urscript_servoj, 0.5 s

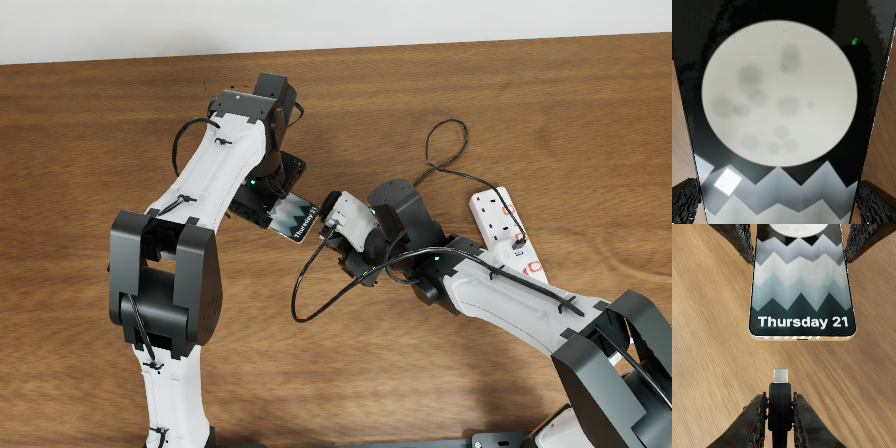R joints 34 96 48 2 -18 -15, 318 36 101, 39 64 -66, 85 -53 -2, 9. L joints -17 123 101 -69 0 -75, 395 134 81, -2 1 -100, 86 -52 -2, 72. Camera 10 26 902, 39 1 -92, -4 -100 -3
servoj([0.6014, 1.6719, 0.8454, 0.0419, -0.3151, -0.2699]) # right
rq_move(227) # right
servoj([-0.2895, 2.1540, 1.7645, -1.1978, -0.0061, -1.3067]) # left
rq_move(42) # left

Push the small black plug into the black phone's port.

servoj([0.6017, 1.7377, 0.8473, 0.1278, -0.3181, -0.2560]) # right
rq_move(255) # right
rq_move(165) # left
